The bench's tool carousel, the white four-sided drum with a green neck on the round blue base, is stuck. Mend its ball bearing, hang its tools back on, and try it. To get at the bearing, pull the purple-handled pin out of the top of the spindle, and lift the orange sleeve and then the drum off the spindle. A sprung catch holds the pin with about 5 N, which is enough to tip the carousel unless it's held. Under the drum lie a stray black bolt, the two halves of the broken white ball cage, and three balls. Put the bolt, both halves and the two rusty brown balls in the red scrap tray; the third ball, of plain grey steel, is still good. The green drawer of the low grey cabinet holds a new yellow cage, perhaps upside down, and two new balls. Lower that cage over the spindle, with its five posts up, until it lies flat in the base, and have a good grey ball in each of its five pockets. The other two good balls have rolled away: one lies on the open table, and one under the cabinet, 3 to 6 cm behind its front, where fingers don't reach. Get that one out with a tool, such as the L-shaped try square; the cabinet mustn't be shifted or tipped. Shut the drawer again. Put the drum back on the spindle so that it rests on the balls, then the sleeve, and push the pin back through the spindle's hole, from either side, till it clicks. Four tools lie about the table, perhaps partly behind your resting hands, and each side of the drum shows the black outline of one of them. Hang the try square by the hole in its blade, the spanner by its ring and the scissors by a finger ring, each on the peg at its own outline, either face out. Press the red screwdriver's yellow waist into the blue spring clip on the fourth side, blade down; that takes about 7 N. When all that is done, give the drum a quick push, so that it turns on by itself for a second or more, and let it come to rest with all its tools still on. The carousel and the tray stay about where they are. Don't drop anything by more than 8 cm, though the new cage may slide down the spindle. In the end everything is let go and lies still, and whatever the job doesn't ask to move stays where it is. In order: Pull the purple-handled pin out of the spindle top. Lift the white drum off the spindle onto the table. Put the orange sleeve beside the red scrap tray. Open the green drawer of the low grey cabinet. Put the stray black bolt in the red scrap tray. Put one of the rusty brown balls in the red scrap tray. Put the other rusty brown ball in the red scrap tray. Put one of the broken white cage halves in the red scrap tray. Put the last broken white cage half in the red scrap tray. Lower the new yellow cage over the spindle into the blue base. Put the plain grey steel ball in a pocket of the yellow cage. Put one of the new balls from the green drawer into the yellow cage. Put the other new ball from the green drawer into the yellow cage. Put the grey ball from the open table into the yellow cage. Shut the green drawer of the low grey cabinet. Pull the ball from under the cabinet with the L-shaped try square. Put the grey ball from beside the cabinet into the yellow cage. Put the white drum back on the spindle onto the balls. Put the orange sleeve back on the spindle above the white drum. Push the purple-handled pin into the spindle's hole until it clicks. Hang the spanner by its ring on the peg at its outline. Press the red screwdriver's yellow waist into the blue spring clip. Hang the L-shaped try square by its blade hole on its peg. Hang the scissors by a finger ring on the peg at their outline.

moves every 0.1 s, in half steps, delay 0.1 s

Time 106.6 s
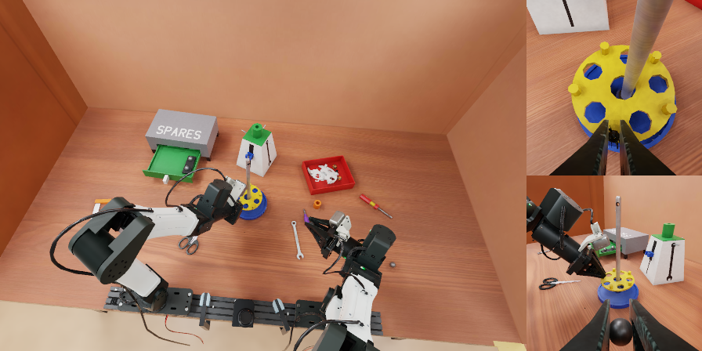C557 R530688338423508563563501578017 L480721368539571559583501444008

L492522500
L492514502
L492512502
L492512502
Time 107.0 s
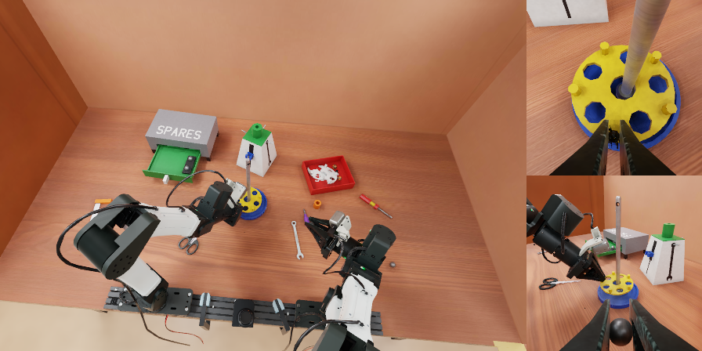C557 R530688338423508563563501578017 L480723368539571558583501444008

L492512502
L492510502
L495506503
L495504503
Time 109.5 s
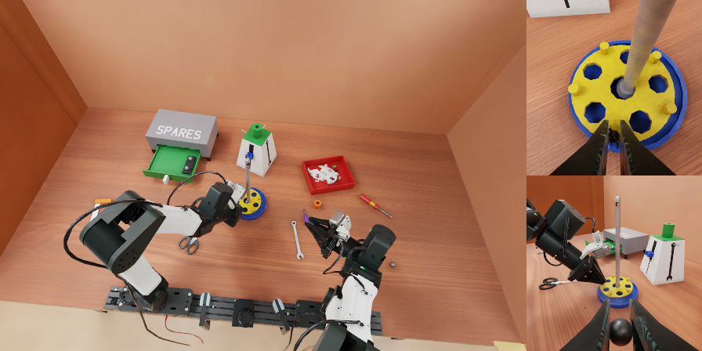C557 R530688338423508563563501578017 L480726368537573557583501445008

L514500499
L514500499
L514500499
L512500499
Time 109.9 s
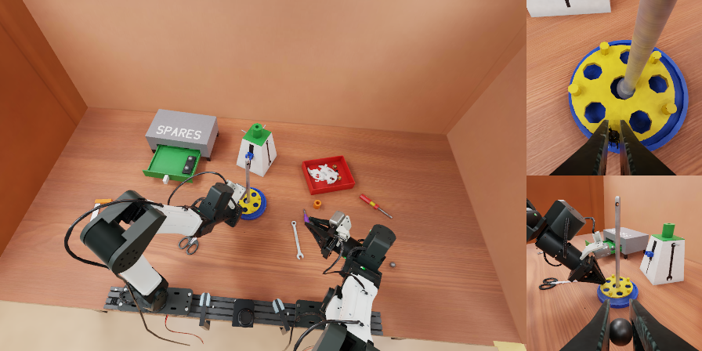C557 R530688338423508563563501578017 L480726368537573558583501445008

L510498500
L508498500
L508498500
L508498500
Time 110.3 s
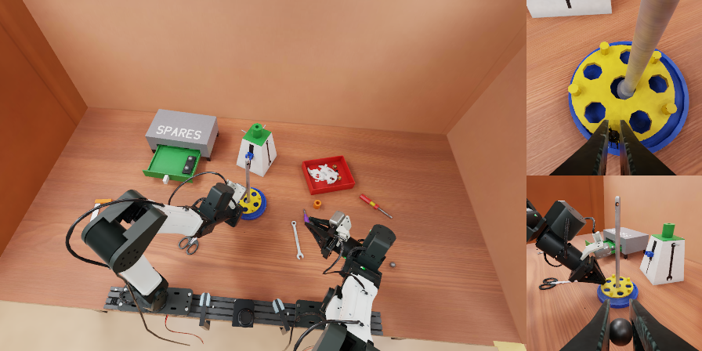C557 R530688338423508563563501578017 L480726369537573558584501446008

L508498498
L508498498
L506498499
L505498497
L505498497
L503498497
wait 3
L505498497
L509498492
L507498494
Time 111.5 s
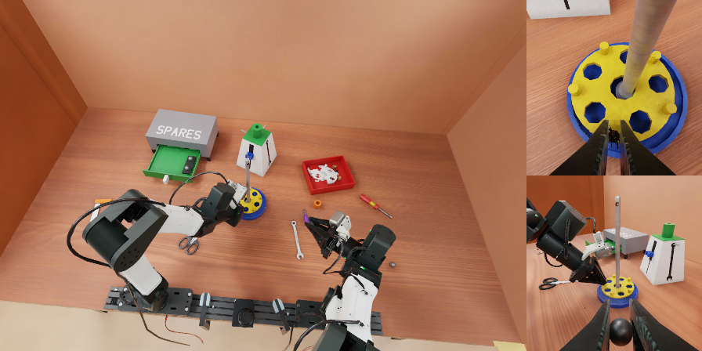C557 R530688338423508563563501578017 L481726368537573558584501445008

L502496500
L498496502
L498496502
L498496502
L498496502
L498496502
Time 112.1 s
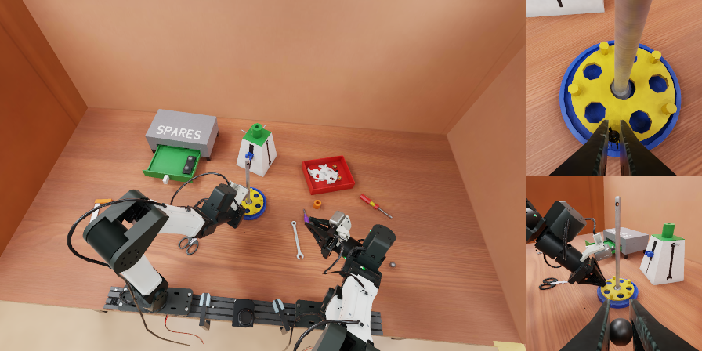C557 R530688338423508563563501578017 L482726367537573557583501444008

L498496502
L498496502
L498496502
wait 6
R484526520492500500490 L500498500500500498515
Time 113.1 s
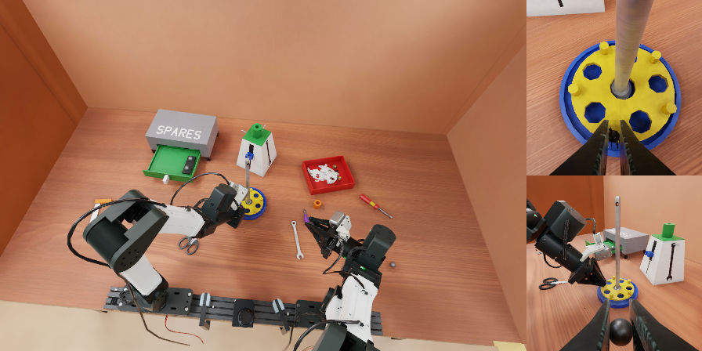C557 R530688338423508563563501578017 L482726367537573557583501445008

R466554542482498502490 L500498500500500498515
R448576583467500501490 L494470493502498498511
R443582616458504497490 L488442484502496498500
R441574637468506482490 L463420508490480492500
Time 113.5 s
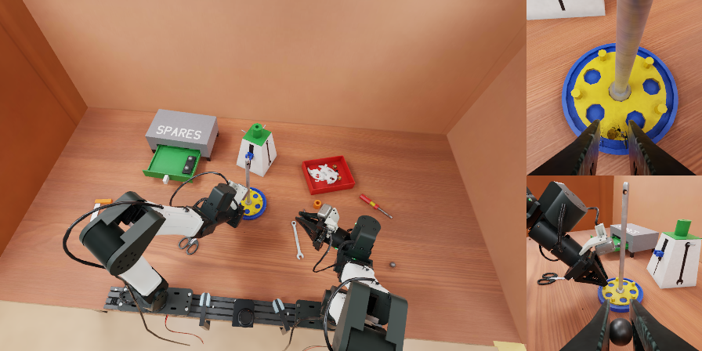C557 R523695345418512555556502583017 L481723367538573557583500445022

R441564647480506472490 L440416535477464489500
R433566639486502464490 L422434568462442486505
R426570630490498461490 L417454581453428481505
R419558611502496461490 L419472581449420480505
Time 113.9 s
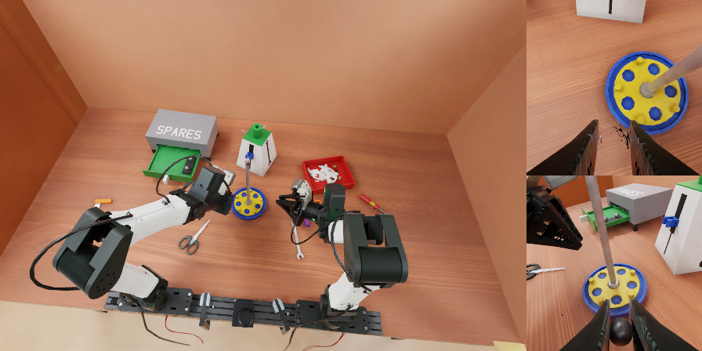C557 R508709369418536545552513584017 L467710373524582551595491470026

R414550594507496466490 L424486575446416479500
R423544570508498472490 L430488572448412478505
R434542555508500478490 L430486576453408479500
R464540534507502486490 L428490575453406481500
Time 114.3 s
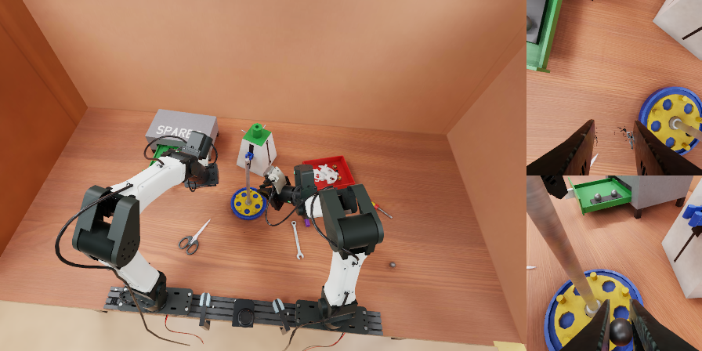C557 R495717380421546541549506587017 L454707382511593535598484513031

R486540521506502491490 L426494575454404483500
R501526514505502495490 L421500578456402487500
R500510510505502497490 L417506583457402489500
R498494511508502498490 L420524576463412491500
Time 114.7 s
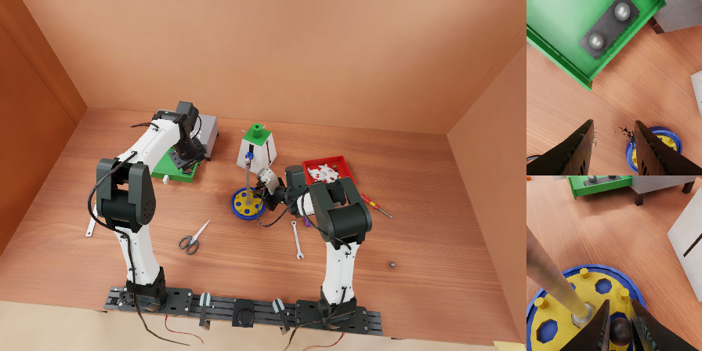C557 R492724382424550541550504587017 L441704393504599512578490562032

R498494511506500499490 L427542571470424494500
R498496509 L455560540479448496500
R496494509 L479572519485468497500
R497496507 L496554501489484496500
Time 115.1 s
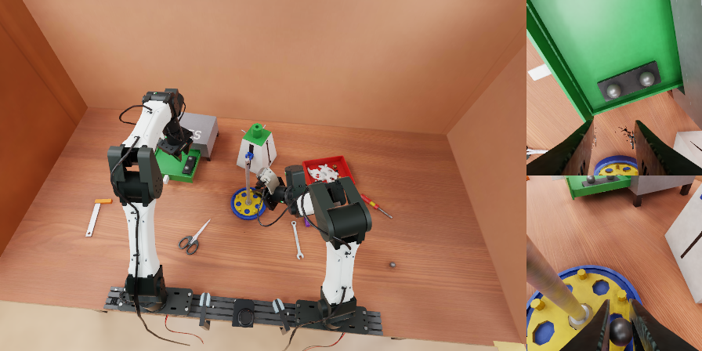C557 R492723383424549542550502587017 L430708404503600500550499587032

R497498505 L499540496489492498500
L498536490487494499500
L498536490487496499500
L498536490489496498500
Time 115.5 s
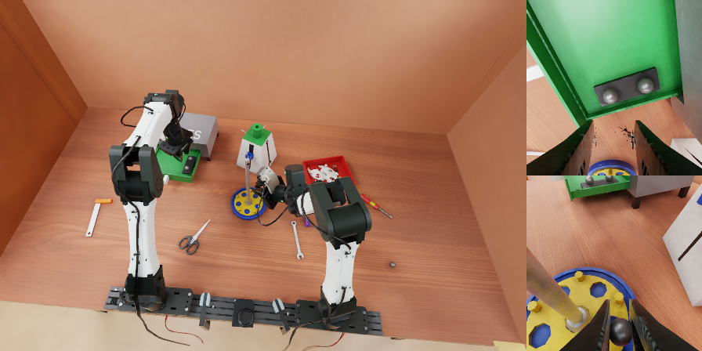C557 R492723383424549543550501587017 L430709404503600501547498588032

L498534490489498498500
L498528490489498498500
L496520493491498498500
L497510497
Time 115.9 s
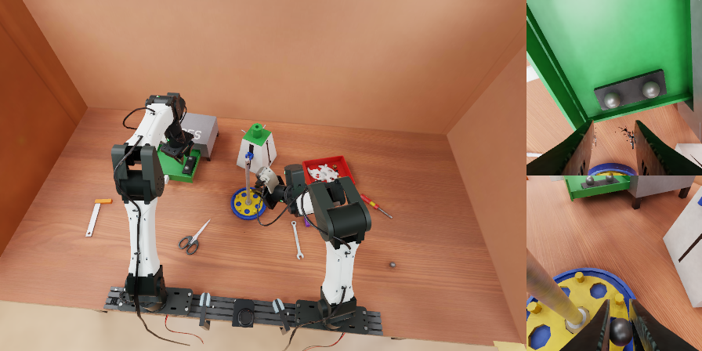C557 R492723383424549543550501587017 L430713404504600497547501588032

hold
L498494500
L500494500
L500494502
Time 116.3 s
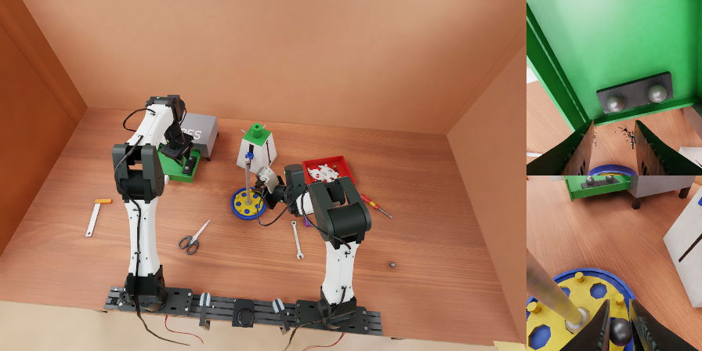C557 R492723383424549543550501587017 L430714403504600495546502589032

L498496502
L498496502
L498496502
L500496502
L500496502
L500496502
L500496502
L500496502
L500496502
L500496502
L500496502
L500496502
R493510504500502502490 L500496502
R483522508 L500496502
R487536499 L500496502
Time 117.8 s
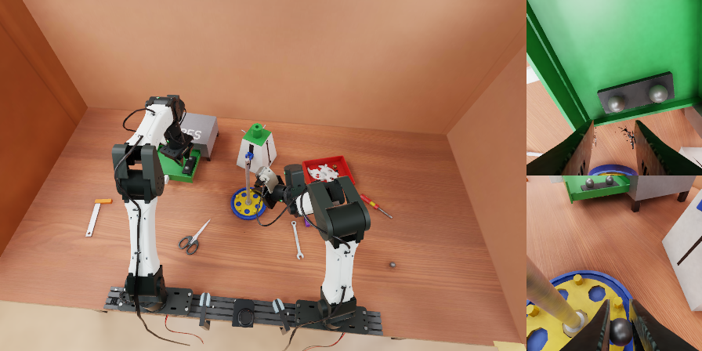C557 R491723384424548544549499587017 L430714403504600495546502589032

R496540493 L500496502
R503526493 L500496502
R504518491494502499490
R504512489494502499490
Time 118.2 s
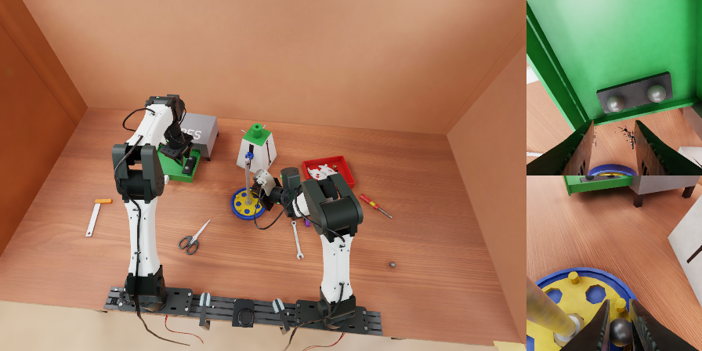C557 R489727384424547544549498587017 L430714403504600495546502589032

R504510491494502499490
R504510491494502499490
R504510491494502499490
R504508491494502499490
R504508491
R504508491
R502508491
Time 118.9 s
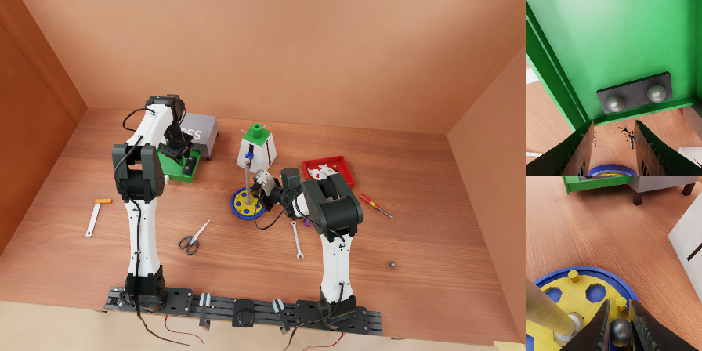C557 R489728384424548544550499587017 L430714403504600495546502589032

R502506491
R502506491
R502506491
R502506491
R503506493
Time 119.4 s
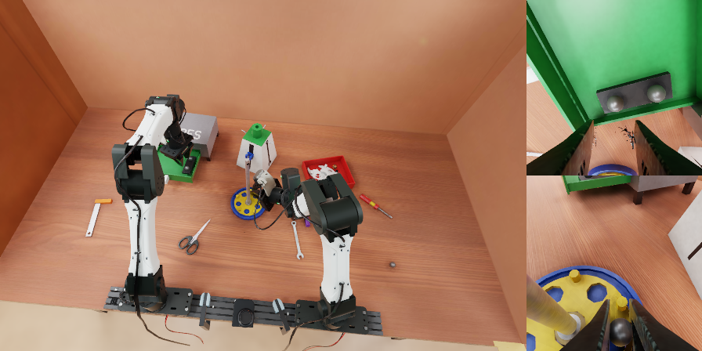C557 R490728384424548544550500586017 L430714403504600496546502589032

R503506493
R501506496
R501506496
R502504498
R502504498 L504502501506500501500
R502506498 L508506500508500500500
